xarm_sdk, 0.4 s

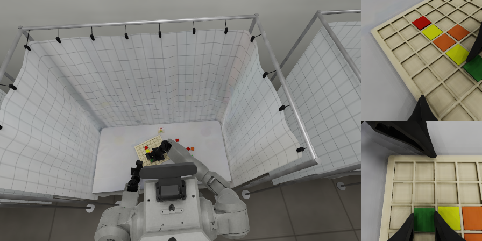R 389 157 20, -26 59 -76, 92 40 0, 23. L 358 239 19, 78 -13 -62, -24 -96 -11, 0. Camera 37 -30 1355, 44 -3 -90, -7 -100 0
right.set_servo_cartesian([388.6, 157.4, 20.0, -179.9, -40.1, 113.6])
right.set_gripper_position(213)
left.set_servo_cartesian([357.9, 238.9, 18.6, -169.9, -51.1, -22.1])
left.set_gripper_position(0)

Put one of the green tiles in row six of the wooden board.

right.set_servo_cartesian([387.8, 159.3, 20.1, -179.9, -40.0, 113.5])
right.set_gripper_position(335)
left.set_servo_cartesian([357.8, 238.9, 18.6, -169.9, -51.2, -22.1])
